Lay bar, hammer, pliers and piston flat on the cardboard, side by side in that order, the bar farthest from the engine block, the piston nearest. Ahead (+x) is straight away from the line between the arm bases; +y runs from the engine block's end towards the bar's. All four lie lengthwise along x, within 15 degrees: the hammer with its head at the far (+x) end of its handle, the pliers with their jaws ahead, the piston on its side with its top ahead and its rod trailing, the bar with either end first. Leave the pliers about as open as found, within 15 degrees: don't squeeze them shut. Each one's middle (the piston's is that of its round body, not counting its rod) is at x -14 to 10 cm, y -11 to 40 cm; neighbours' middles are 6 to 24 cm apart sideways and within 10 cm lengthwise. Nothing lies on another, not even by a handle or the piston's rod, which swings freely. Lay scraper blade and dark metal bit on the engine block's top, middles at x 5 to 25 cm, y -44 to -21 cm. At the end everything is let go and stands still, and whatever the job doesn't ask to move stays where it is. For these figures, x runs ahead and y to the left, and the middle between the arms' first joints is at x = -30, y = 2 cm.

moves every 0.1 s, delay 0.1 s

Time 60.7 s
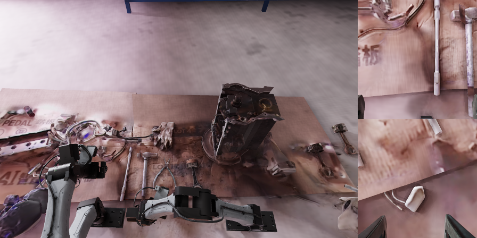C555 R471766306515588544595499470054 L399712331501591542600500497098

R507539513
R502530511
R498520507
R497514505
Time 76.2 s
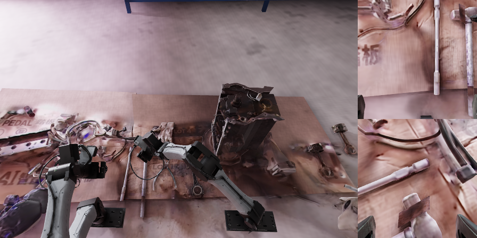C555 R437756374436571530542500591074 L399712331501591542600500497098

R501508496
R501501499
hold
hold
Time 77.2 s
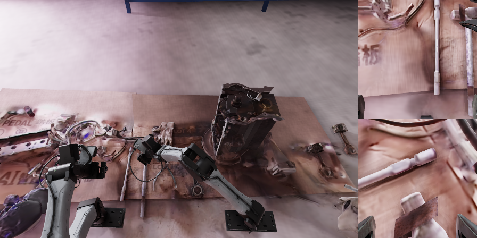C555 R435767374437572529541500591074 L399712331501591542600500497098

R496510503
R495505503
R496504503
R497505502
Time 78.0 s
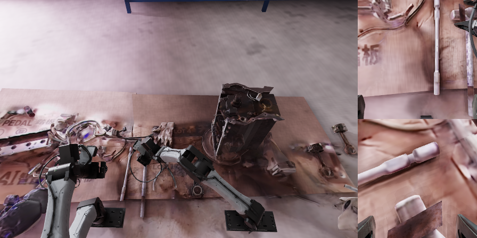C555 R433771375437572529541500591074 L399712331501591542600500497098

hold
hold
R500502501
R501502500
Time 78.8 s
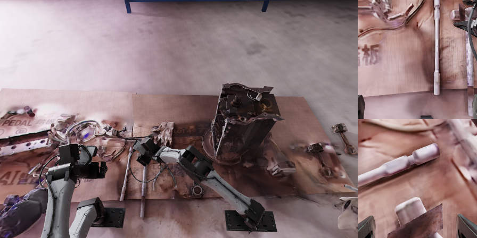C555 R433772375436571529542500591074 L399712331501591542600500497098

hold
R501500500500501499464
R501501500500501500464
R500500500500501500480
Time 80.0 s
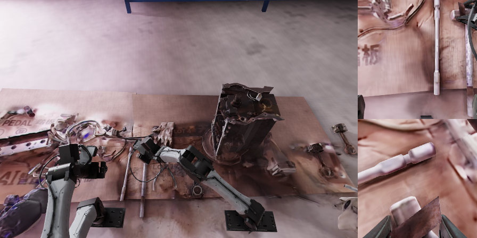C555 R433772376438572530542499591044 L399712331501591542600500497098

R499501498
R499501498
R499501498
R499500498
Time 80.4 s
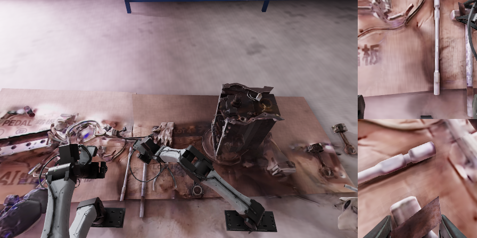C555 R433772376438572530542499591044 L399712331501591542600500497098

R499500498
R499501498
R499501498
R499500498
R499500498
R499500498
hold
R500489498
R501478498
R512457501499503500500
R524436502499506499500
R537416507500508498500
R544405517504509498500
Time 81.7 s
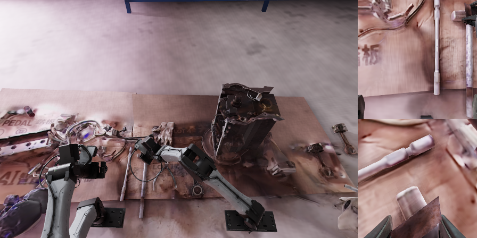C555 R438766373441576528547505588043 L399712331501591542600500497098

R551402526507511499500
R559407530508513497500
R568415532508514496500
R571420530508515495500
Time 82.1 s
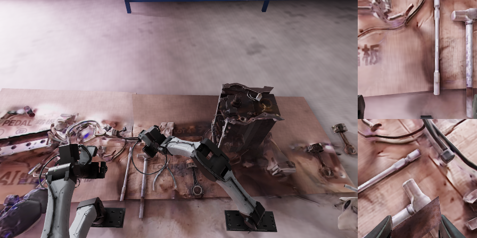C555 R448740373443576531556509583043 L399712331501591542600500497098

R573423525508514494500
R573423521508514494500
R575423517508514494500
R577425515508515494500
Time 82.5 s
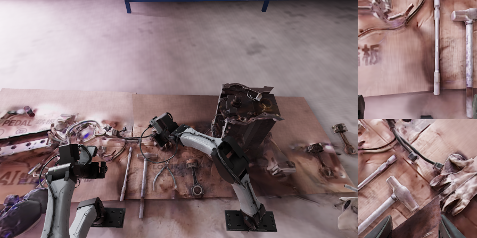C555 R465718378448576539568509573043 L399712331501591542600500497098

R581428511508515494500
R583432507508515494500
R585436501508515493500
R586438498508515493500
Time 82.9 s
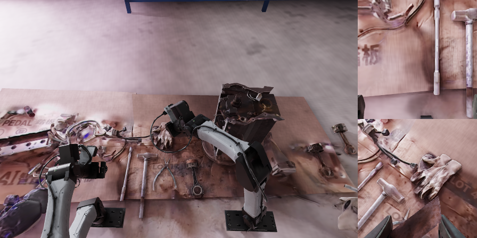C555 R484697380454575547578509562043 L399712331501591542600500497098

R588441494508515492500
R590444492508516492500
R593449490507517491500
R594453490507517491500
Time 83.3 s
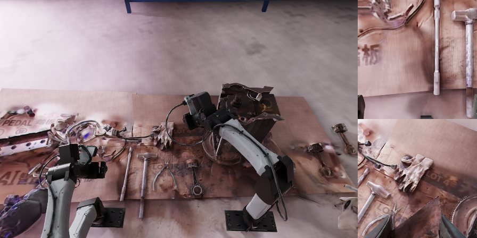C555 R506679378462574556587508548043 L399712331501591542600500497098

R596457493506518491500
R597457495506518491500
R598460501507519491500
R598463504507519491500
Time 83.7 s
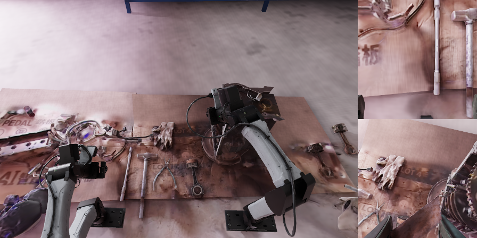C555 R533669378476574562596508528043 L399712331501591542600500497098

R596472508506518490500
R592477511505517490500
R579486513504514490500
R568495515502511490500
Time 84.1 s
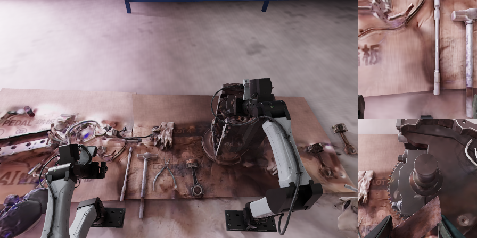C555 R561662382493573568600508502043 L399712331501591542600500497098

R551504511502507490500
R541506509503504490500
R529505505504501489500
R522506503505499489500
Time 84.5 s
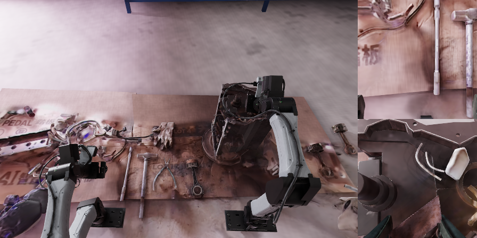C555 R573667385500575566599508491043 L399712331501591542600500497098

R518503502505498489500
R518499501506498489500
R518492500507498489500
R518494497506498489500
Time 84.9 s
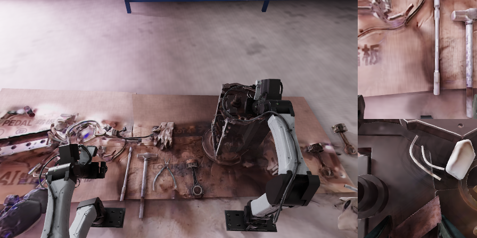C555 R574672387501575566599508490043 L399712331501591542600500497098

R518496496504498489500
R518498496503498490500
R518498496502498490500
R518498495502498490500
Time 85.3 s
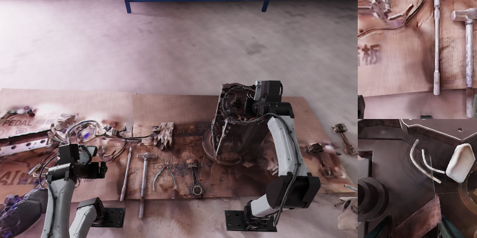C555 R574672387501573568599508491043 L399712331501591542600500497098

R517498494501499490500
R517498493501499490500
R517498493501499490500
R517498493501499490500
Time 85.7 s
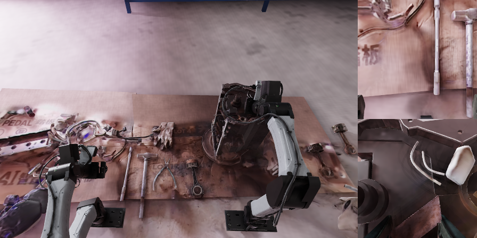C555 R574672388501573569599507491043 L399712331501591542600500497098

R516498493500499490500
R513498495500499492500
R508497497500498494500
R503497498500498496500
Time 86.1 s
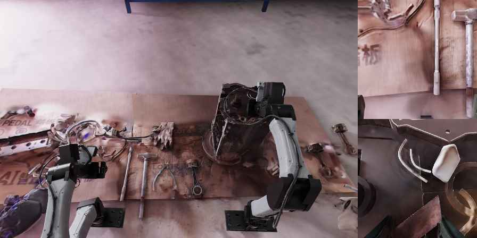C555 R577672387505572569600502491043 L399712331501591542600500497098

R501496499
R499496500
R499496500
R498496501
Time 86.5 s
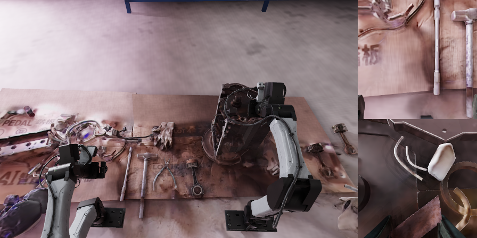C555 R578672386506573568600499493043 L399712331501591542600500497098

R498496501
R499496501
R499496501
R499496501
R499496501
R499496502
R499497502
R499497502
R499497501
R500498501
R500498501
hold
R500499501501500500524
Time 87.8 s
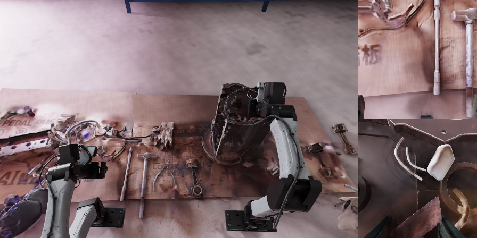C555 R578671386506573568600499493043 L399712331501591542600500497098

R500499501501500500524
R500500501500500500515
hold
hold
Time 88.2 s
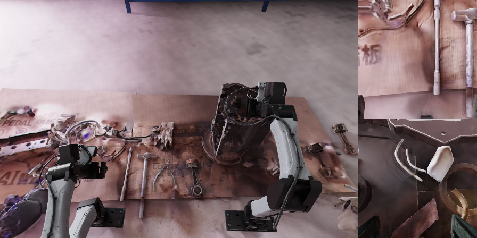C555 R578671386506572569600499493066 L399712331501591542600500497098

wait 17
R500493497
R499484493
R498476481
R497476471497500500500
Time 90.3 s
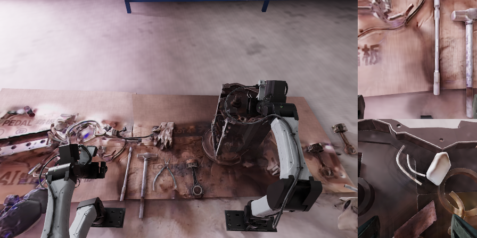C555 R578667386506571570600499493066 L399712331501591542600500497098

R495492450493499501500
R493502433490499501500
R491514418488498501500
R490523412485497502500
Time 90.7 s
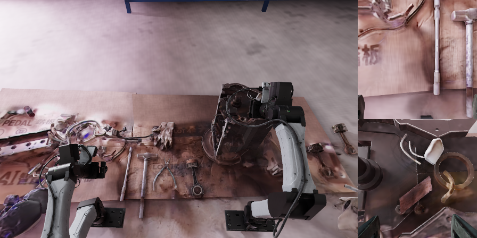C555 R577663374506573568600499493066 L399712331501591542600500497098

R490532412483497502500
R490537414483496502500
R491536422484496501500
R491533430485496501500
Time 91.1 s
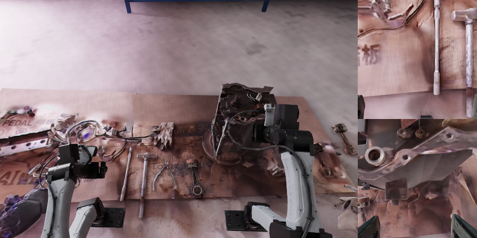C555 R575669349504580559600499494066 L399712331501591542600500497098

R493525445488497501500
R494521456490497501500
R496516470492498501500
R496513481494498501500
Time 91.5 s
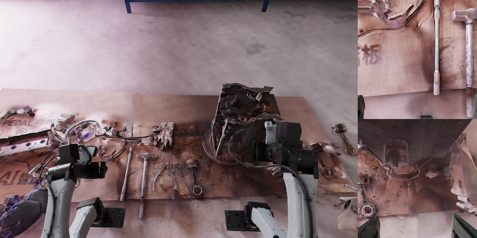C555 R574673334503584554600499495066 L399712331501591542600500497098

R497512488495498501500
R498511491495498501500
R498510491495498501500
R498510492496498501500
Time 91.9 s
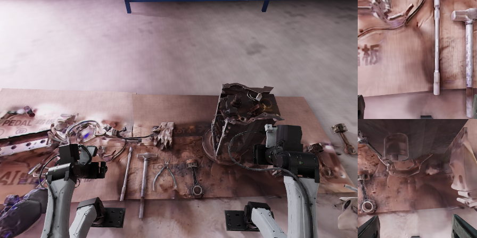C555 R573674332503585553600499496066 L399712331501591542600500497098

R498508493497498500500
R498506495
R499501498
hold
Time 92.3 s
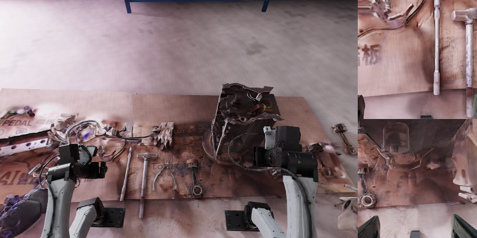C555 R573676330502587549600500497066 L399712331501591542600500497098

hold
hold
hold
hold
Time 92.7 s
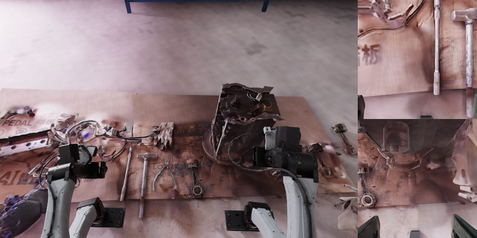C555 R573676330502587549600499497066 L399712331501591542600500497098

hold
hold
hold
hold
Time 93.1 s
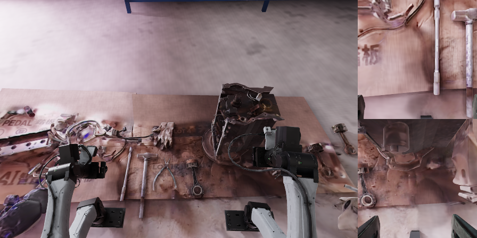C555 R573676330502587549600499497066 L399712331501591542600500497098

hold
hold
hold
hold
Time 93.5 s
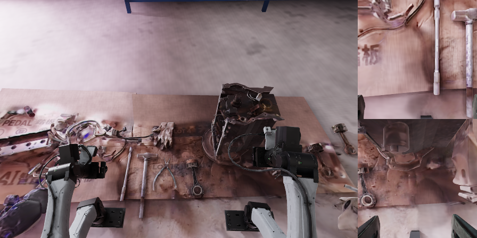C555 R573676330502587549600499497066 L399712331501591542600500497098

done
